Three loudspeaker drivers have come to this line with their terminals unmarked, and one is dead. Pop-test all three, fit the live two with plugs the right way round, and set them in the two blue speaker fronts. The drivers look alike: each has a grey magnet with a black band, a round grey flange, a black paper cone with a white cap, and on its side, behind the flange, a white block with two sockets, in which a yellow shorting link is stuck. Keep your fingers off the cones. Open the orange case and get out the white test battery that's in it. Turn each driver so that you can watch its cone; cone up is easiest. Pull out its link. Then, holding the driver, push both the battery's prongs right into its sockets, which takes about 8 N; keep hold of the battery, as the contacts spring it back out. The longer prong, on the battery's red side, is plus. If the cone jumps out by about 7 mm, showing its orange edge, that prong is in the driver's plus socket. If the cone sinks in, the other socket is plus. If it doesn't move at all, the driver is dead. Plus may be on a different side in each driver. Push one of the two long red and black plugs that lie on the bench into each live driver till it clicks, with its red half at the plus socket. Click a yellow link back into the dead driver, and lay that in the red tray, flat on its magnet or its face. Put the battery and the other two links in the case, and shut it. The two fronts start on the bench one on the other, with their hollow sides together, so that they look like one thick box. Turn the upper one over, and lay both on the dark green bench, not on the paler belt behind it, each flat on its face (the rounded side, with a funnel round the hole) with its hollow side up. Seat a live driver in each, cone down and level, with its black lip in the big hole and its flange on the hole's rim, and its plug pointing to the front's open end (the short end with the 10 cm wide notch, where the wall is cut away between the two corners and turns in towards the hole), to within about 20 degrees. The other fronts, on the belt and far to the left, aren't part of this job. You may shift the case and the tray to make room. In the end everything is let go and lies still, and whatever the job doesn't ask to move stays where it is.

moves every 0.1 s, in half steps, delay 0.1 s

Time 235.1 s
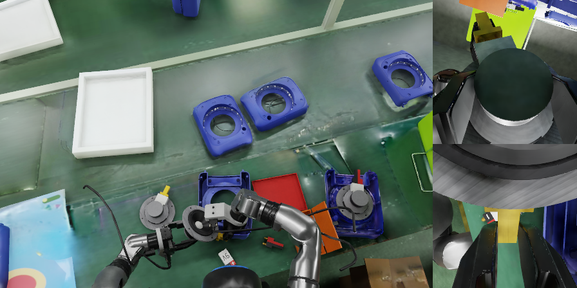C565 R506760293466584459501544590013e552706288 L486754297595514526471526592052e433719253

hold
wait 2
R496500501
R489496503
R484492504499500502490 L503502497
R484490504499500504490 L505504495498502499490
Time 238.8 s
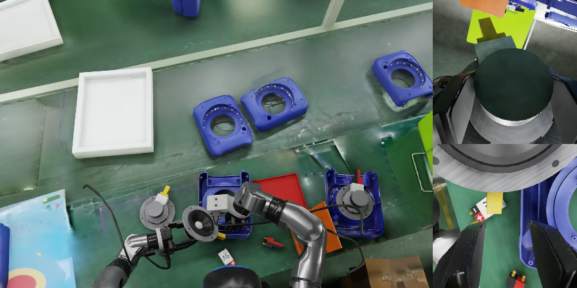C565 R507752299464589471500531595032e555700287 L486754297595514527470527592052e433719253

R496486507540492513500 L509488529464476488490
R496486509542492513500 L506490531462476488490
R493488511542492513507 L508490531462476488490
R493488513543492516507 L508488533462476488490
R490488514543492516506 L506486531462476488490
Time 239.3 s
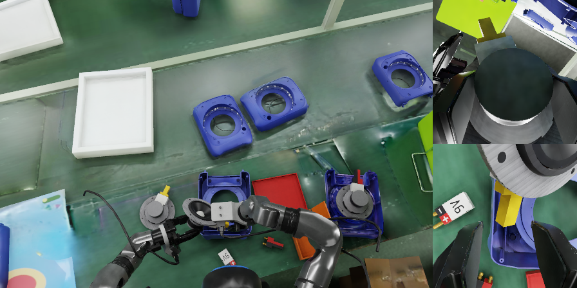C565 R508750302457590500494496600038e564700284 L488751305590515540458553574052e433717253

R492490516544492514500 L506488531462476488490
R491490520546492512500 L508488531462476488490
R492490523546492512500 L508486531462476486490
R492488523546492514505 L509486529462476486490
R492490523546492514505 L509484529462476486490
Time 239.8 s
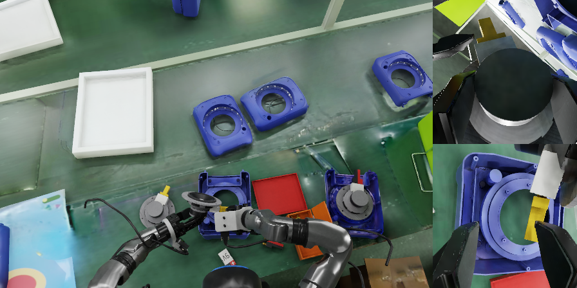C565 R508749306450583524491467594042e569702281 L489750311584520551452572550052e433715255

R492492523546492512505 L511484530464476486490
R492492521546492512500 L511484530464478486490
R492492521546492512500 L511484530464478486490
R494492521546492512500 L513482530462478486490
R492492521548492513505 L513482530463476484490
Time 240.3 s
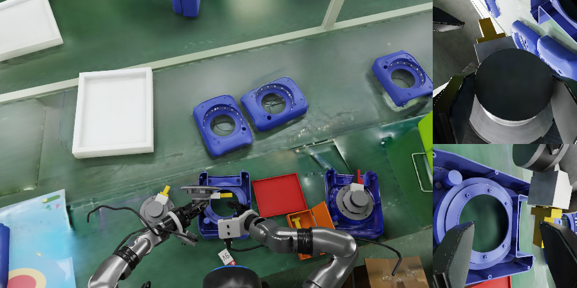C565 R507748311442566547491437578047e573706277 L491748318575529560452586518052e434713257

R492492521548492513505 L513482530465478485490
R493494519546492512500 L509484519478486488490
R493494519546492512500 L506486510491494494490
R493494519546492512500 L503490505
R493492519546492512500 L503490503
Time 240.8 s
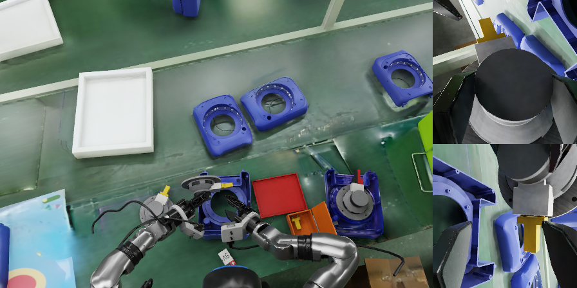C565 R507747316435542564495414551051e575711275 L492747322569537562457590495052e435713259

R493492517546492512500 L503488503
R494494515544492512500 L503488503
R496496507529494508500 L504490501
R498496508528494505500 L504494501
R496496507531494508500 L502496501
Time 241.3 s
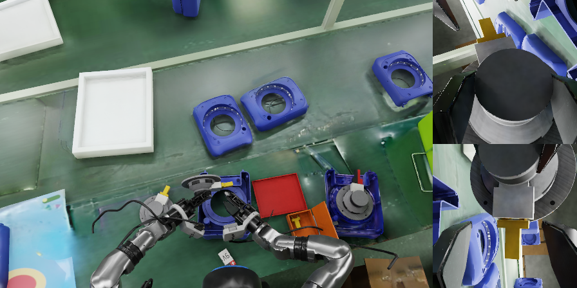C565 R506745321430515570501402522051e573717275 L492746323569536563457590496052e435713259

R497498505527494507500
R498498506531494508500
R498496508535494509500
R499500504527494507500
R500500500514496502500
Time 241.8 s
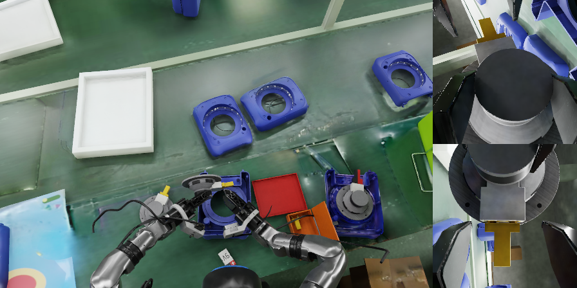C565 R505744324428494569507400498051e571721275 L492745323570535562457590497052e435713259

R499502496
R498502493
R498502493
R498502493
R498502493
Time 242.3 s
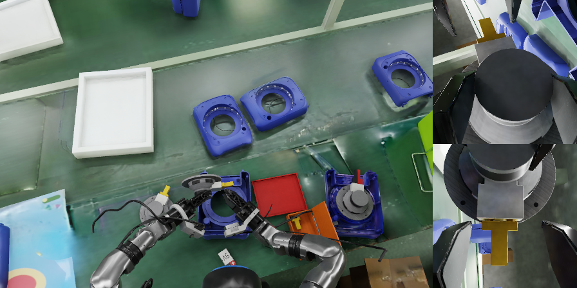C565 R506744324428493569507400496051e571721275 L492745323570535562457590497052e435713259

R499500496
hold
hold
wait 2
R489502510499498502500
R481502518497496503500
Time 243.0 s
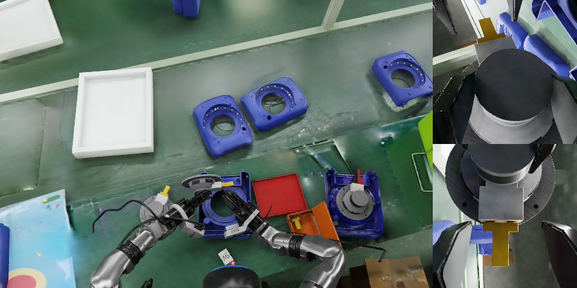C565 R505744323427493568507400497051e570722275 L492745323570535562457590497052e435713259

R479502525
R485500525498498501500
R491500518
R492498516
R490496516
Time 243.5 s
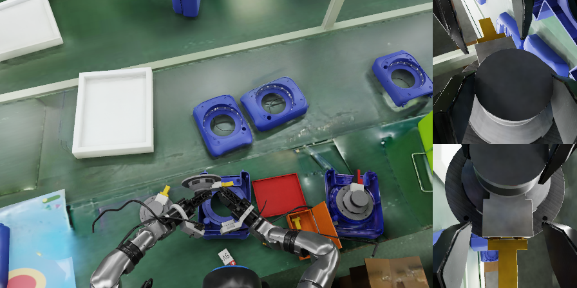C565 R501745326425492565508400498051e567723277 L492745323570535562457590497052e435713259

R487496517
R489496520
R491494518
R496494514
R498496508
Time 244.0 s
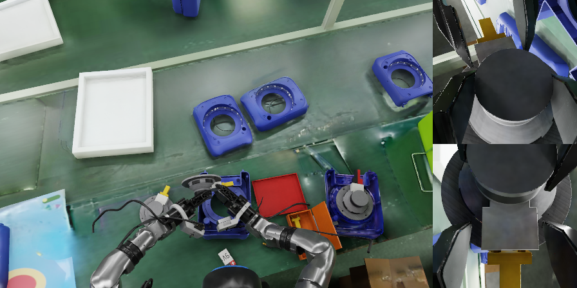C565 R499745328425492565508400498051e565723278 L492745323570535562457590497052e435713259

R498496506499502502460
R498496508499502502460
R500496508499502502463
R500498506499502502463
R501498504499502502463
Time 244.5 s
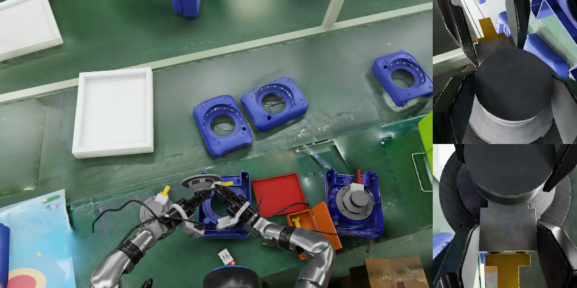C565 R498745328424492565509400498038e564723279 L492745323569535563457590496052e435713259

R501498504 L503500497
R501498504 L503500497
R501498502 L503500497
L503500497
L503500497
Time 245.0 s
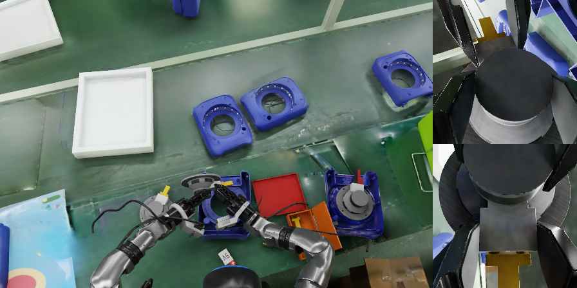C565 R498745328425492565509400498038e564723279 L492745323569535564457590496052e435713259

L503500497
L503500497
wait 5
L502500499500502500517
L502502499500502500517
L500502500500500500514
R495500495 L482506514499490504500
R495500495 L485506510499492504500
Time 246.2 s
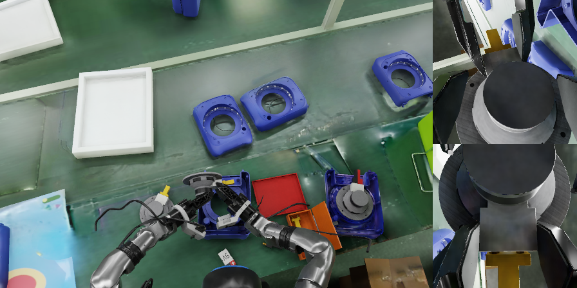C565 R499744329426492567509400498038e564723279 L494744322572534561459591498068e435713259

R495502495 L490506506499496504500
R497502497 L493504504
R497502497 L475492483
L456482462
L467482460
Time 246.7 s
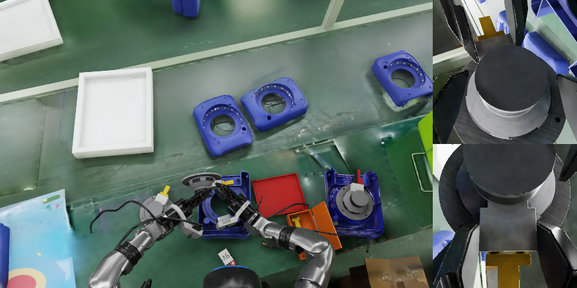C565 R499745329426492566510400498038e564723279 L489744322569536563456590497068e434711258

L483484464490498489500
L483486469482492483500
R517504498488508507490 L481488476473484478500
R533508498477516515490 L492490483469482475500
R546506500468524520490 L493496488467478475500
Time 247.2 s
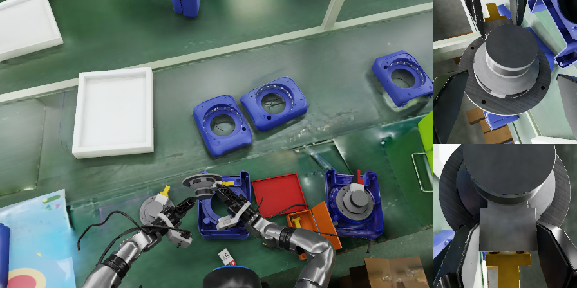C565 R500746328427493568511401501038e565723278 L483741315567537564464592485068e431705249

R548502500467526522490 L490496491467476475500
R550498499467526522490 L487498493465476474500
R550496499467524522490 L487498493465478476500
R550494497467524524490 L487498494465478476500
R551494495467524524490 L488496497467478475500
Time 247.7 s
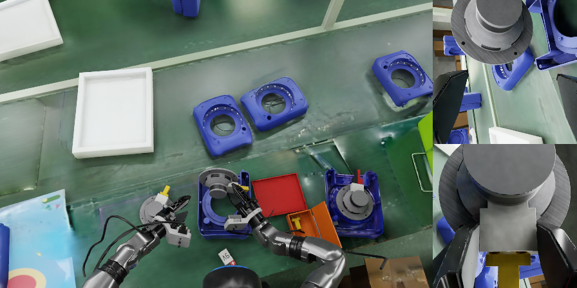C565 R513747328443502582529407523038e573723272 L479740314562542566487589455068e431703246

R551492495467524524490 L488498499467476475500
R551492495467524524490 L486498498467476475500
R551494495467524524490 L486498498467476477500
R552498493467524524490 L486496498467476477500
R552500493467524524490 L488498499467476477500
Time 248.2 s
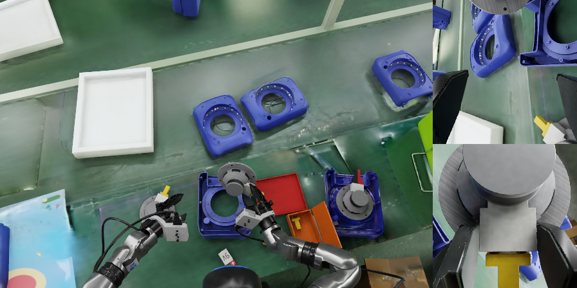C565 R526747327459516590549421537038e579719267 L476739314557548566511576436068e431701244

R552502493467524524490 L485498500465476474500
R549506494467524524490 L485498500467476475500
R547510494467524524490 L483498502467476477500
R545516493466522526490 L483498502467476477500
R545518493466522526490 L483498502467476477500
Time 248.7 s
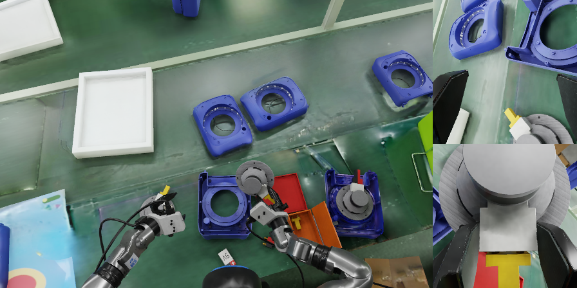C565 R536749326471531591567438542038e583715263 L474738313555554564533557424068e431700244

R541522492466524526490 L483498502467476477500
R543526495467524524490 L481498503467476477500
R541532494467524524490 L483498502467476477500
R540532496467526522490 L485498502467476477500
R536534497467526522490 L485498500467476477500
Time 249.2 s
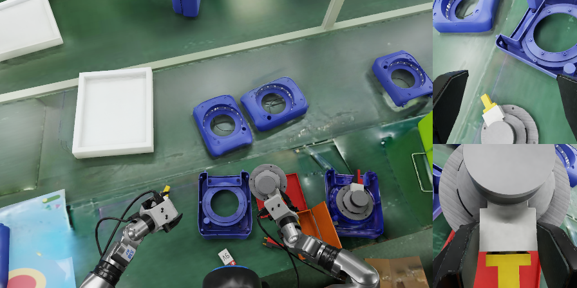C565 R546755325481551584584464541038e585712261 L470737314553560559556528422068e431699244

R534536497467526522490 L485498500467476477500
R532538496467526522490 L485498500467476477500
R526538496467526524490 L485498500467476477500
R520538495465526524490 L490500499477484484500
R515532498469524523490 L496500501490492491500
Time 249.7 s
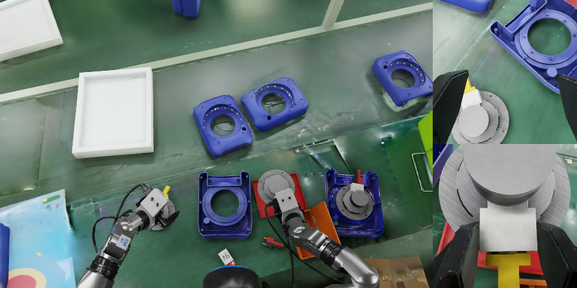C565 R552764324487568572595487530038e585713261 L467737313553565554571500430068e431699246

R509522498479516515490
R506518500487510511490
R502514501492506508490
R501514502494506507490e496518499
R501514502495504505490e496520499
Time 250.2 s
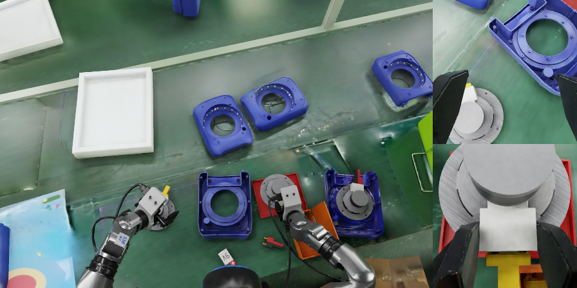C565 R553769323488575566597497522038e584715263 L467737314554565554571499430068e431699246

R503514503497504503490
R507510506498504501490
R504510501
R504504501
hold
